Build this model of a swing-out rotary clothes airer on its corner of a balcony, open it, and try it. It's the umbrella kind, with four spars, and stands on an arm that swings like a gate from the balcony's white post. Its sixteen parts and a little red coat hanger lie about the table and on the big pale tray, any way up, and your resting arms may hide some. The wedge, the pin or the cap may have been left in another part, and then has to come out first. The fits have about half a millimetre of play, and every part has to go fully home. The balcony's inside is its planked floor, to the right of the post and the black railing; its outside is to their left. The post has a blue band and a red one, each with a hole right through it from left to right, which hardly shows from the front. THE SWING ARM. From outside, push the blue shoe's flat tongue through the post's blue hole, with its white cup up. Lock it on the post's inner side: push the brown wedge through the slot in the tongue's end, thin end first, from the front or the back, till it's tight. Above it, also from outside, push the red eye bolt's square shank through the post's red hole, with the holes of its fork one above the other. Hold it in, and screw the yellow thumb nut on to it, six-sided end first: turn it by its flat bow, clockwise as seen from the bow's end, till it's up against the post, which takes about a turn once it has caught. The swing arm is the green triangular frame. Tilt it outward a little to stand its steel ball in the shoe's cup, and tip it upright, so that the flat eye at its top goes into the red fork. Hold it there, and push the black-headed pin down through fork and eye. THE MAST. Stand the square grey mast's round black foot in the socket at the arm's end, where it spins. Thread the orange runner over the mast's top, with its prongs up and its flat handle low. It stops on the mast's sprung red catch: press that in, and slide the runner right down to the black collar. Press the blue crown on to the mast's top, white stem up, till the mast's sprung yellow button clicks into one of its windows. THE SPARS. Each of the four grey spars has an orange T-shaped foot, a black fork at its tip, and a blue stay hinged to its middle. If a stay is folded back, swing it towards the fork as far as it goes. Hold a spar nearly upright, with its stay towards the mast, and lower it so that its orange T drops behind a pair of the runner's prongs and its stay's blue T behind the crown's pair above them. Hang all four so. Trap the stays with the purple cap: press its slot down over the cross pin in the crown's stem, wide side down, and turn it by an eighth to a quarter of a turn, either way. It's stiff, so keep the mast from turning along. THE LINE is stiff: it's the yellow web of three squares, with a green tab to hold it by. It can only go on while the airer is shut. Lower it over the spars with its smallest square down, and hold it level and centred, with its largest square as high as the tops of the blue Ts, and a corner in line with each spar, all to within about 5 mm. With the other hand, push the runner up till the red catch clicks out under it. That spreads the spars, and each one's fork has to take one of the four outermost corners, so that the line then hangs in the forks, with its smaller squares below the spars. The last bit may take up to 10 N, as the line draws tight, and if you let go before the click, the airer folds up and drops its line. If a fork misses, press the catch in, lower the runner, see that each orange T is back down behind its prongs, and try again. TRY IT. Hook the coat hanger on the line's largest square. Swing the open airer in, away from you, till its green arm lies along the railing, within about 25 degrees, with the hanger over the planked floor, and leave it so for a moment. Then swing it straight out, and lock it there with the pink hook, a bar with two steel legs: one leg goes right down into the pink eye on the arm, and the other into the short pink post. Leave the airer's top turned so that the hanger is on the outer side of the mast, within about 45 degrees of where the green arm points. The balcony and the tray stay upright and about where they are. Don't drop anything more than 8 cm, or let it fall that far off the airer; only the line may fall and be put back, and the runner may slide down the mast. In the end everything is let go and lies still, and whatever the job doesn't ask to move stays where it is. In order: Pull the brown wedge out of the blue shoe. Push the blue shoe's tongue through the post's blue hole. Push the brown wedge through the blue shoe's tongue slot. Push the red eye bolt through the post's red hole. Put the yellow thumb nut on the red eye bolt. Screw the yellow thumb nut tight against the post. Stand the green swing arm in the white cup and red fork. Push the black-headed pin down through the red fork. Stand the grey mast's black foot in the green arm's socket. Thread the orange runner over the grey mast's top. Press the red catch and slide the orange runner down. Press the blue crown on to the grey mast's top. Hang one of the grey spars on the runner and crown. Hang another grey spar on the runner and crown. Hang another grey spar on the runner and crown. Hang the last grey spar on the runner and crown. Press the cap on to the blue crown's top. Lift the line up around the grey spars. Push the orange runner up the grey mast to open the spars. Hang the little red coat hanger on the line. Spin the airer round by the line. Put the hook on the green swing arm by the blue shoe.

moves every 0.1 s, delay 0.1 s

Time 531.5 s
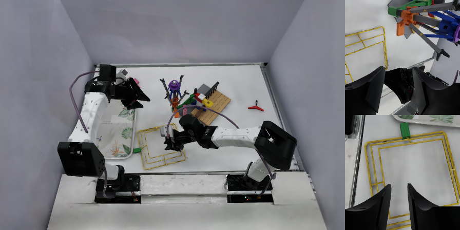C560 R492722335414551493487492599027 L471686375558571540568431525045

R493516475495486501500 L485474511499485484500
R497515481495490500500 L485476512498485484500
R499514486495492499500 L484480512497486484500
R500513489495494499500 L484483512496486484500
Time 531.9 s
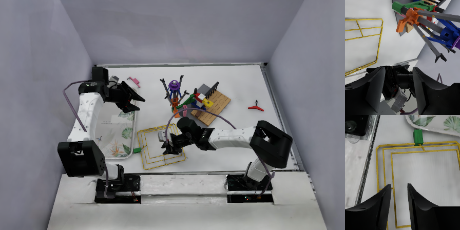C560 R490723331414548485478492597027 L467687373560571537554431548045

R501513490495495498500 L483484512496485485500
R501513490495495498500 L483483511497485486500
R501514490495495497500 L483483511497485486500
R502513492496496498500 L482484512497485486500
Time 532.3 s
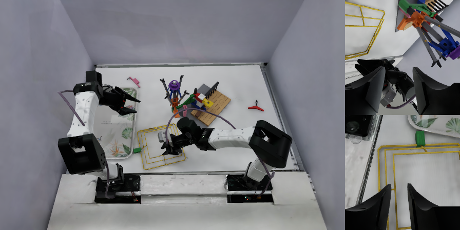C560 R489723330414548482476493597027 L462689372562572531537437568045

R501508494497497498500 L481486512496485487500
R501502497 L481488512496485487500
L480488511496485488500
L485485512502488491500
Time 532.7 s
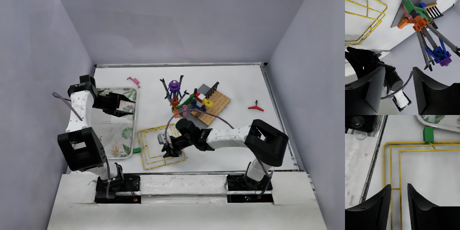C560 R490726328416549478473496596027 L457691370566570527519450584045

L486485513503489492495
L487485513504490493495
L485486514504489493500
L487486515507491495500
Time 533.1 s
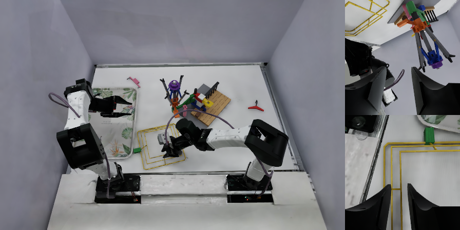C560 R490726328416549478472496596027 L454692369569569524508460591041

L488486515508492496500
L488486515508492496500
R499499502 L486487516507491495500
R499498502 L485488516506491495500
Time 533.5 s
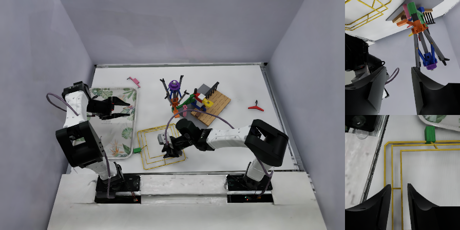C560 R490726328416549477472497596027 L452693369570567523500468595041

R498498502 L487488515507492496500
R498498502 L489486515510494498500
R498497502 L491485516513495500500
R498497502 L492484516514496501500
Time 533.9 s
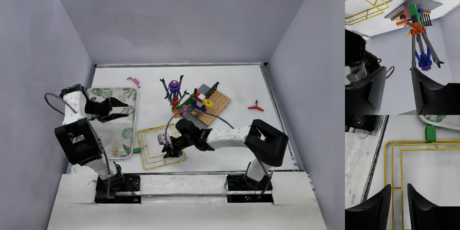C560 R490727328416549477472497596027 L451694369572566521495475597041

R498498502 L492484517515496501500
R499499502 L492484517515496501500
L492485517515496501500
L492486517515497502500
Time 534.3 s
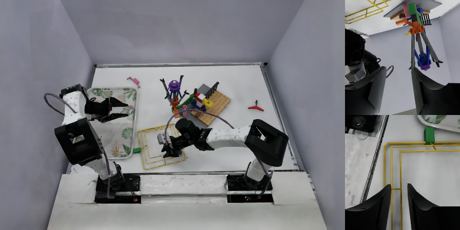C560 R490726328416549477472497596027 L451693369573565522493476597041

L493488515514498503500
L495490512512499504500
L495493510510499504500
L496496508507500503500
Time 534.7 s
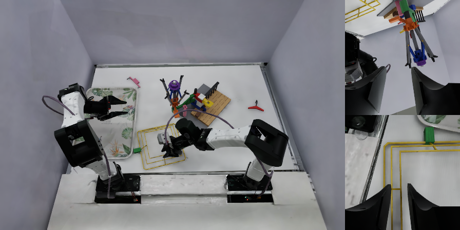C560 R490726328416549478472497596027 L450691371572563528490468594041

L497499506504500502500
L498501503
L499502501
L500502500
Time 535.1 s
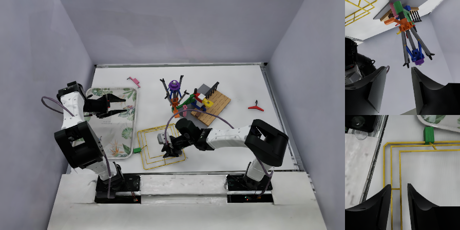C560 R490726328416549478473497596027 L449689373571563532491463592041

L500502499
L500502499
L500502499
L500502499
L500502499
L500502499
L500502499
L500502499
R493505499499500501500
R487510498
R483512498499500502500
R481509497499500503500
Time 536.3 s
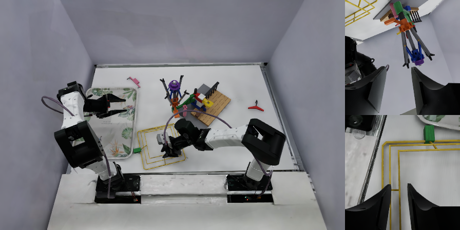C560 R489729329416550478473497596027 L449690373571563532491463593041

R485500496499500504500
R485496497500500504500
R487496497500501504500
R486499496500500503500
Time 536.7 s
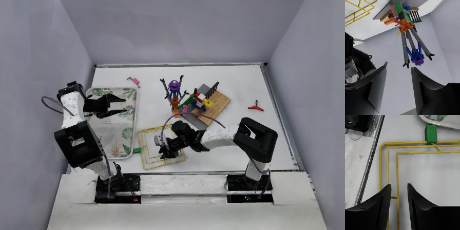C560 R486732328416549477473498596027 L449690373571563532491463593041

R488503494
R488503494
R488501495
R490498495
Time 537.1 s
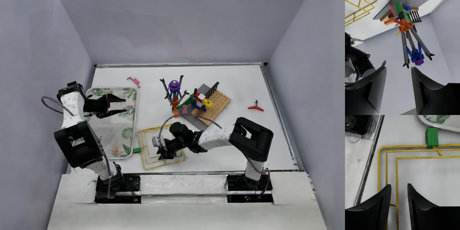C560 R483734328416549477473498596027 L449690373571563532491463593041

R492497496
R494496497
R495496497
R495496496
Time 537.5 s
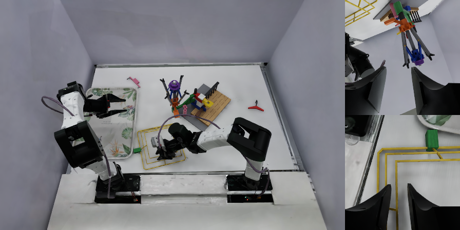C560 R482734328416549478473497596027 L449690373571563532491463593041

R495496496
R496497497
R497498498
hold
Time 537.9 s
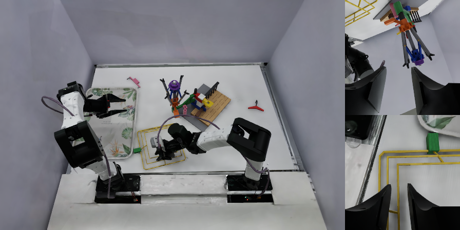C560 R481733327415548477473497596027 L449690373571563532491463593041

hold
hold
R500500500500500500474
R500500500500500500474
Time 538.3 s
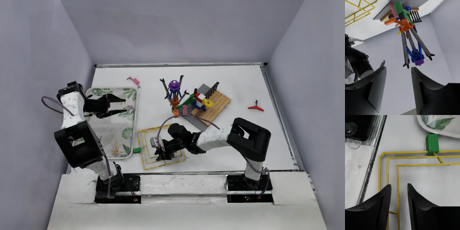C560 R481733327415547477473497596022 L449690373571563532491463593041

R500500500500500500484
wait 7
R502492501500501501498
R503484501501501502498
R503478500501505504498
R504473498502508506498
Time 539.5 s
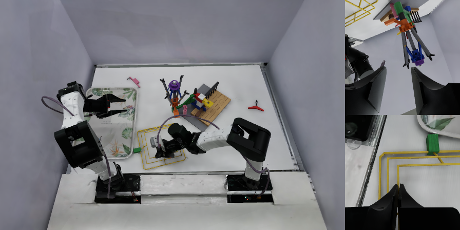C560 R481733327415547478473497596003 L449690373571563532491463593041

R504476497502507505498
R505485496501505504498
R505493499500503502498
R507498500
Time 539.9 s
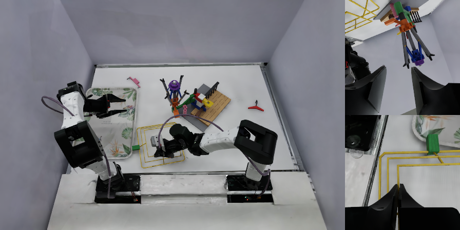C560 R480727326412544483478494597003 L449690373571563532491463593041

R507498500
R507498499
R506497500
R502494501
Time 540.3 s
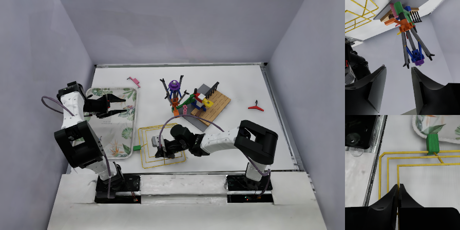C560 R482728326412544483479496598003 L449690373571563532491463593041

R500494502
R500497502
hold
R501502501
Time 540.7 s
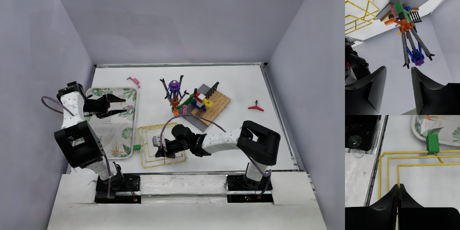C560 R482726326411543484479494598003 L449690373571563532491463593041

R501502501
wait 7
R498493497505505503498
R497485495510510507498
R496484494515513507498
R492481493520514507498
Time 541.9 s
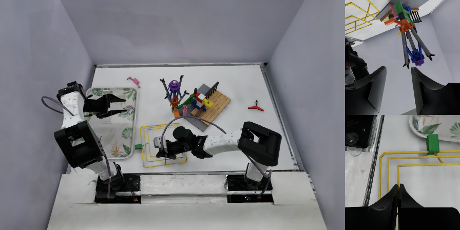C560 R483727325411543489484491598003 L449690373571563532491463593041

R491482499523513505498
R495487504525513502498
R500489508526512499498
R503489509528511497498
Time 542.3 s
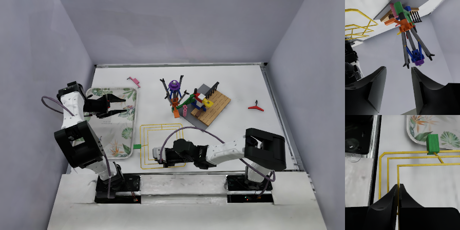C560 R481724321409542505492472596003 L449690373571563532491463593041

R505488510528509495498
R508489510528508493498
R512492511528506490498
R514493512528506488498
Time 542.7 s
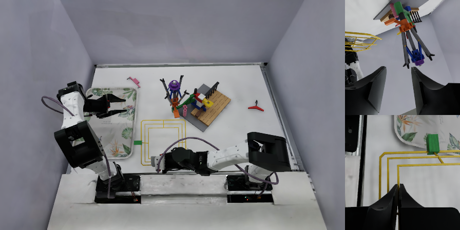C560 R482721322411541520497451587003 L449690373571563532491463593041

R516493512527505487498
R517492512527504486498
R518490513527503486498
R519489513527503485498
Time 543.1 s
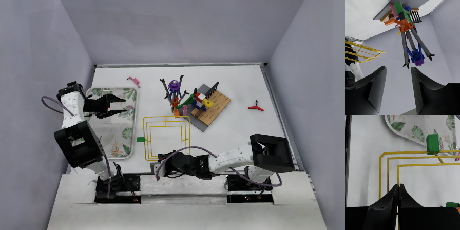C560 R486720325416544533493432573003 L449690373571563532491463593041

R520488514527502485498
R522489514526502484498
R524487515526502483498
R527486516526502483498
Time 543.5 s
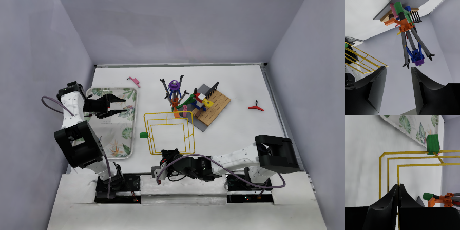C560 R490715328421544544486419556003 L449690373571563532491463593041

R528487516526502482498 L514502497497504498500
R529489517525502481498 L528504494494509497500
R530486517525502480498 L541506490491513496500
R532483518525501480498 L549506487488515495500
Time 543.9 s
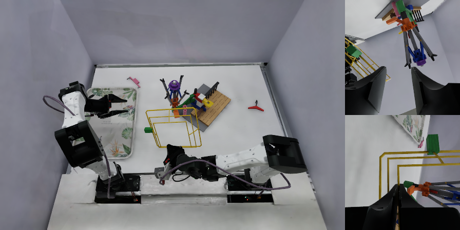C560 R497711333427543554476411538003 L452691372573563528495465593041

R525486514519501484498 L535504489490509496500
R526488515519502484498 L533503487490508496500
R526492517519502481498 L534502485489509496500
R523498514516502483498 L529501488491508496500
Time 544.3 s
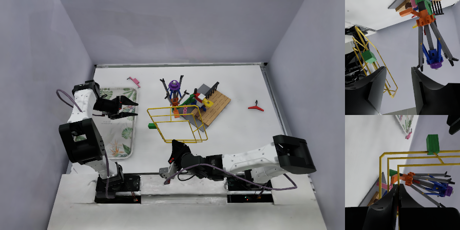C560 R502705336431540560466409522003 L463693368577562513506473596041

R524496516516502482498 L532501486490509497500
R523494515515502484498 L527500487490507497500
R523494515515502484498 L529500485490507497500
R519496512512503487498 L523499488492505497500
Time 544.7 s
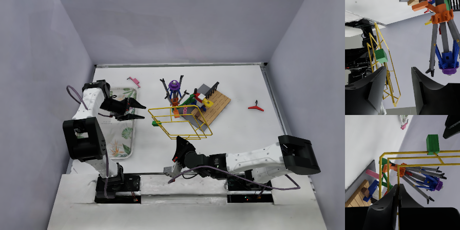C560 R508703340436540565455411510003 L472694364579562500516479597041

R512499508509502490498 L518499489492504497500
R508502504506502492498 L515498491493503497500
R507504503504502493498 L517498490493503497500
R507503503503503494498 L517497491493503497500
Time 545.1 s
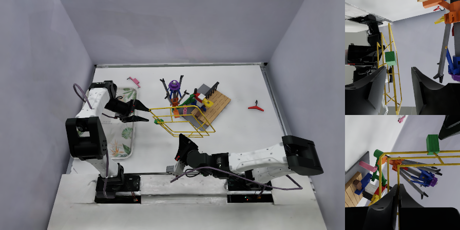C560 R510701341438539568450414503003 L476694361579561493521484596041

R506503503502503495498 L515497491494503498500
R505503503502502496498 L513496493494502497500
R503502502501502497498 L513496493494502497500
L513496493494502497500
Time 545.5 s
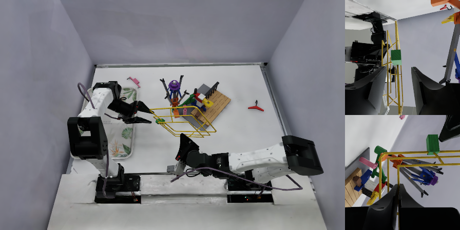C560 R511701342440540570447415503003 L480695359578561488525487596041

L512496494495502497500
L509496495495501497500
R498500500 L507495497496500497500
R497499500 L506495497496499497500
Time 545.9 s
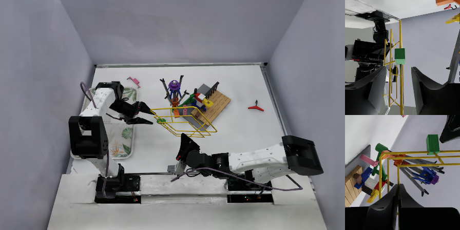C560 R512702342442540571445416503003 L481695358578561486527488596041

R497499500 L506495498496499497500
R498498499 L506495498496500497500
R498497499 L506495498497500498500
R498496500 L504496499
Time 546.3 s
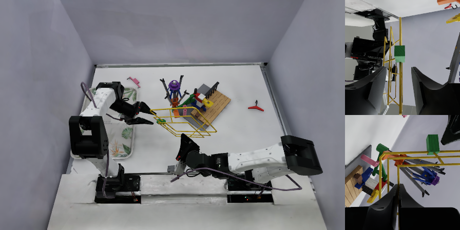C560 R512703342442541571444417503003 L482695358579560485526490596041

R498496500 L502497500
R498496500 L500497501
R498497500 L500498501
R499498500
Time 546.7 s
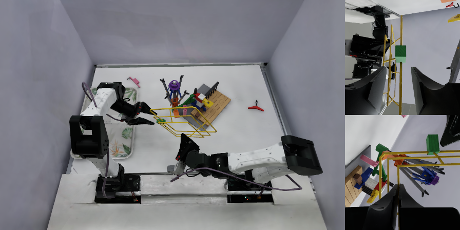C560 R512702342442540571445416503003 L483694357580558483526492596041

L500499502
hold
hold
hold
hold
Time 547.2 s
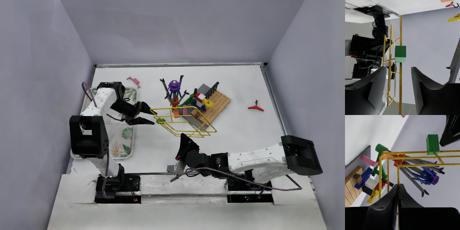C560 R512702342442540571445416503003 L483694357580558483526492596041

hold
hold
L506505499
L512509499501500499500
L515512499
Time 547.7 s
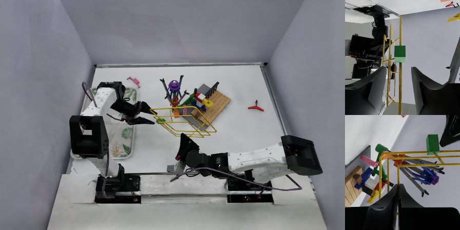C560 R512702342442540571446416503003 L484694357579558483526492596041

L514513498
L511511500
L509508500503499499500
L508506500503499498500
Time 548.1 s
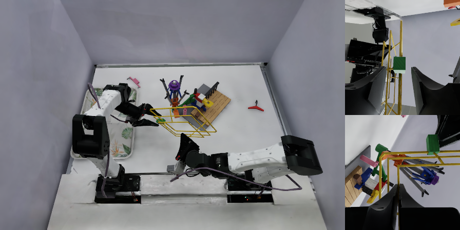C560 R512702342442540571446416503003 L488698357579558482527493596041

L508505499503499498500
L508505498503499498500
L507504498503499499500
L505502498503499499500
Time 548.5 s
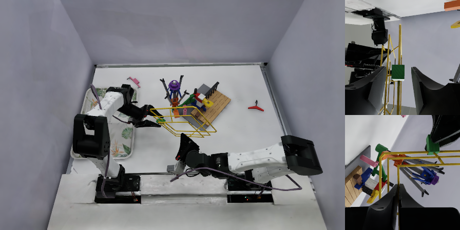C560 R512702342442540571446416503003 L490700356579558482527493596041

L502500499
hold
hold
L500500498
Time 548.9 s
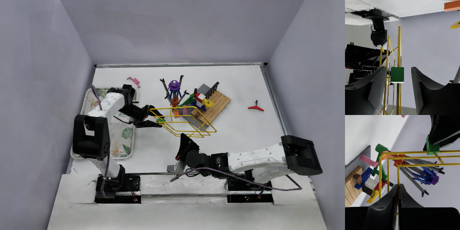C560 R512702342442540571446416503003 L491700357580558483526492596041

hold
hold
hold
hold
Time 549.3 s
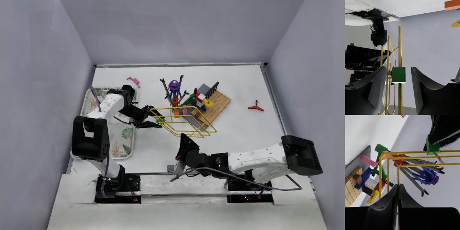C560 R512702342442540571446416503003 L491700356580558484526490596041

L500500500500500500460
L500500500499500500460
L500500500499500500472
L500500500499500500483
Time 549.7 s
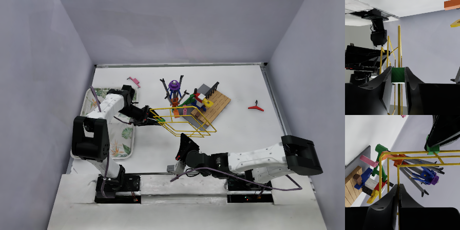C560 R512702342442540571446416503003 L491700356580558484526490596018

L500500500500500500483
L500500500500500500483
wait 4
R500500500500500500524
R500500500500500500524
R500500500500500500521
hold
